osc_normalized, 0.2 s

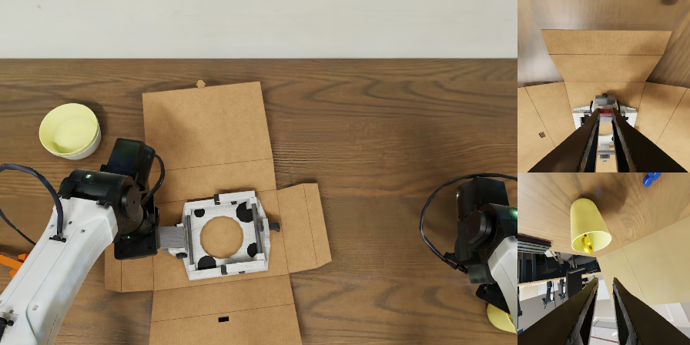R 211 -425 166, -25 -75 -62, 82 -51 28, 21. L 315 203 88, 1 1 -100, 99 14 1, 17. Camera 151 3 818, 37 0 -93, 1 -100 0

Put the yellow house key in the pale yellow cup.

[0.039, 0.007, 0.006, -0.021, -0.154, -0.158, 0.53, 0.000, 0.000, 0.000, 0.000, 0.000, 0.000, 1.00]
